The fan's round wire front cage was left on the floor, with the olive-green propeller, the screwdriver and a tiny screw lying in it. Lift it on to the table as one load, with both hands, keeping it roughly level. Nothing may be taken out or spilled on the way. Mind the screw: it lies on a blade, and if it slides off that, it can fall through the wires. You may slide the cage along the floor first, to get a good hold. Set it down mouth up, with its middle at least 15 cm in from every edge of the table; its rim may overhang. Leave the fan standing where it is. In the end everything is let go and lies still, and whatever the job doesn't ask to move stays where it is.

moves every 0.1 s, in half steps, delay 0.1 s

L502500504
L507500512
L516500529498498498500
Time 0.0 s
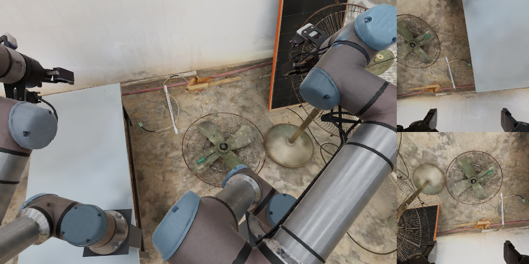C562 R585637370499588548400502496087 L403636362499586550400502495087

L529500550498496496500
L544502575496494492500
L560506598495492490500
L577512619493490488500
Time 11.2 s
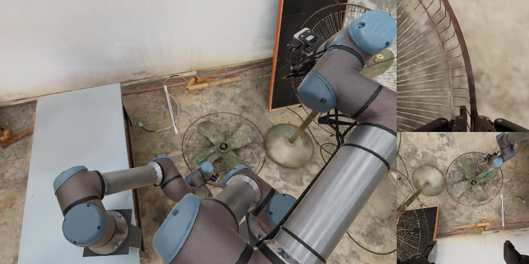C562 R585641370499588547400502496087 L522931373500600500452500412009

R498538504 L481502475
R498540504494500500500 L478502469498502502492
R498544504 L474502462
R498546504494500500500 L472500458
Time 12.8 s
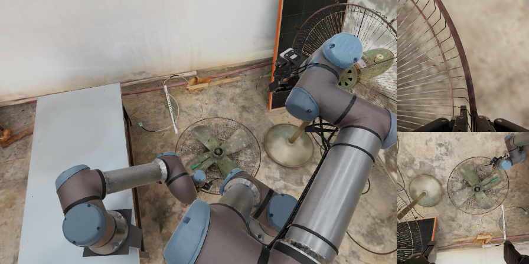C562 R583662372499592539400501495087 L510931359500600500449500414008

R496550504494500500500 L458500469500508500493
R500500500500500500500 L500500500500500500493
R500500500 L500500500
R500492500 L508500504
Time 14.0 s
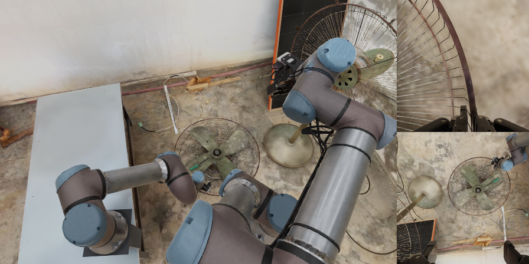C562 R583666372499592538400501495087 L508931358500600500448500415008

L506500502
hold
hold
hold
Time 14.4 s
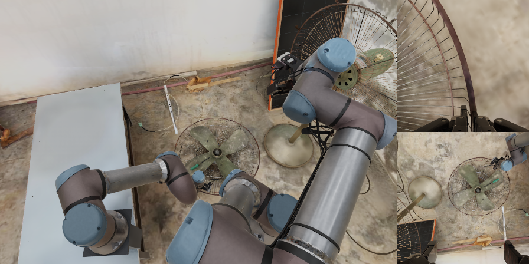C562 R583666372499592538400501495087 L509931358500600500448500415008

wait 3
R500510500498500500500 L490500493
R500520502 L483502485500502500493
R498530502496500500500 L475502479500504500493
R498540504494500500500 L470502472
R496546504494500500500 L466500470500506500493
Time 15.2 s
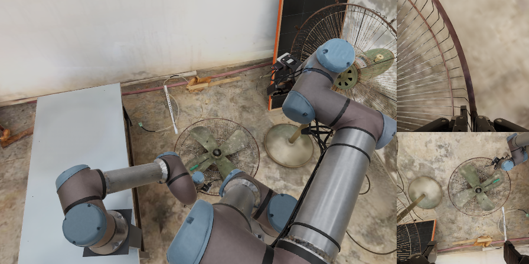C562 R583667372500593538400501495087 L508931357500600500448500415008

R496548504494500500500 L462500468500506500493
R496550504494500500500 L460500466500506500493
R496550502494500500500 L460500466498506500493
R496540502 L470500472
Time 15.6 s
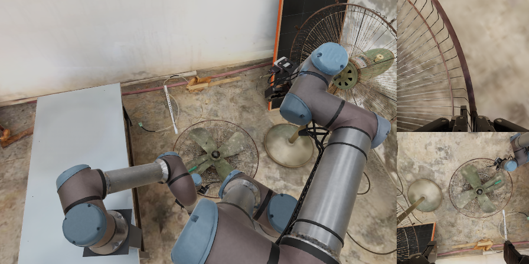C562 R583672373500593536400502495087 L504931353500600501446501416008

R496540502 L467500476498506502493
R496540502494500502500 L465500478498508500493
R496544502 L461500478500508500493
R496548504494500502500 L457500477500510500493
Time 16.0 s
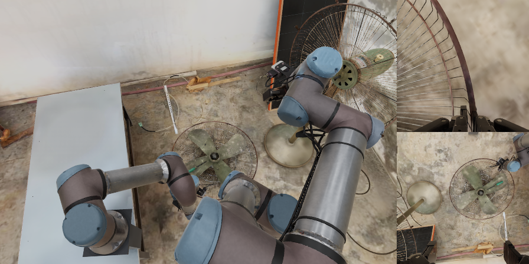C562 R582677373500594534400501495087 L500931350500600500444500417008

R496550504 L455500479500510500493
R496550504494500500500 L453500479500510500493
R496550504494500500500 L451502479500510500493
R496548502 L453502481500508502493
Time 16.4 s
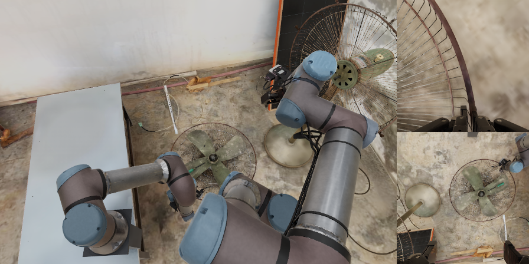C562 R582682374499595532400501495087 L495931348500600500440501420008

R496548502494500500500 L451502483500510502493
R496548502 L451500487500510502493
R496548502494500500500 L448500491500512500493
R496550504494500500500 L446500493498512500493
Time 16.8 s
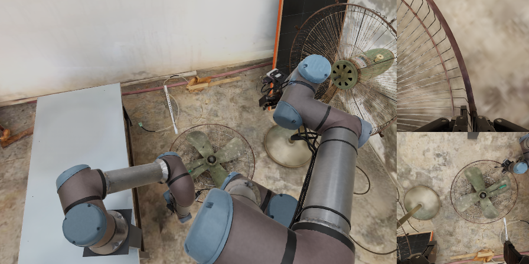C562 R582688374500595530400501495087 L490931346500600501437500422007

R496550504494500500500 L446500495498512500493
R496550504494500500500 L446502495498512500493
R496550502494500500500 L446502495498512500493
R496548502 L448502495500512500493
